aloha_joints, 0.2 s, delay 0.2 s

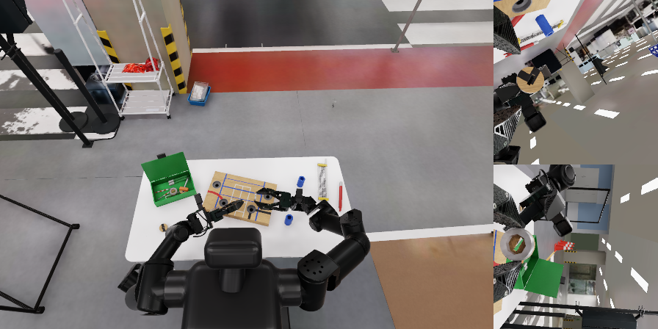R joints -65 -51 114 -76 -77 -55 46, 436 -90 197, 17 99 3, 98 -17 4, 44. L joints -6 34 -27 -101 81 26 -31, 417 -30 195, 39 -91 13, -52 -10 85, 66. Camera -108 -42 1327, 55 -1 -84, -2 -100 -1
[-0.097, 0.586, -0.465, -1.770, 1.420, 0.455, -0.533, 0.69, -1.131, -0.897, 1.997, -1.330, -1.352, -0.952, 0.796, 0.46]

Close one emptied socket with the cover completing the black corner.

[-0.148, 0.556, -0.492, -1.698, 1.425, 0.485, -0.603, 0.70, -1.039, -0.827, 1.950, -1.269, -1.482, -1.018, 0.901, 0.00]
